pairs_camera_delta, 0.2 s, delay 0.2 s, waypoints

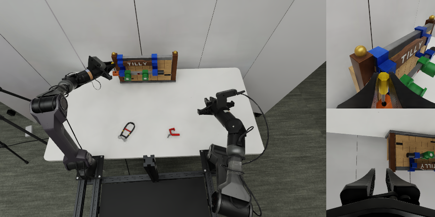R 214 -40 809, -22 -51 83, -97 23 -12, 19. L -276 -238 932, 66 -51 55, 73 60 -32, 14. Camera 936, 0 -47 -88

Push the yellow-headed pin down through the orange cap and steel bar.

R: position x=+0 y=+0 z=+0 rotation rx=-0.6 ry=-0.2 rz=-0.3 grip=+1 | L: position x=+0 y=+3 z=+3 grip=-2
